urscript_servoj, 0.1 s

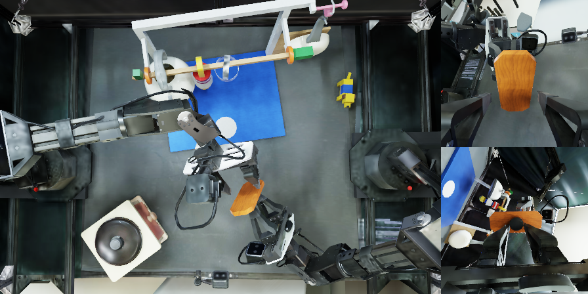R joints 43 21 30 -93 99 17, -79 -78 212, 74 65 15, -47 35 81, 30. L joints 13 13 -3 -54 64 120, -45 -50 234, -65 -47 -60, -19 86 -47, 61. Camera 3 -10 870, 6 1 -100, 0 -100 -1
servoj([0.7540, 0.3716, 0.5291, -1.6233, 1.7241, 0.3052]) # right
rq_move(135) # right
servoj([0.2258, 0.2245, -0.0524, -0.9489, 1.1083, 2.0971]) # left
rq_move(6) # left

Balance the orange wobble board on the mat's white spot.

servoj([0.7540, 0.3716, 0.5283, -1.6233, 1.7242, 0.3061]) # right
rq_move(183) # right
servoj([0.2117, 0.2361, -0.0604, -0.9593, 1.0946, 2.0947]) # left
rq_move(0) # left
